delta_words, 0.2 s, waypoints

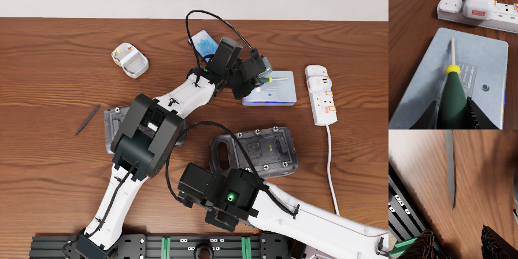R 78 678 40, 1 100 -1, 34 0 94, 36. L 202 721 407, 80 55 23, 27 0 -96, 20. Camera 792, 1 94 33, 100 -1 0

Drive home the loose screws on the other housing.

R right 0 close 1 L left 5 down 26 near 8 tipnear 1 tipleft 2 close 4
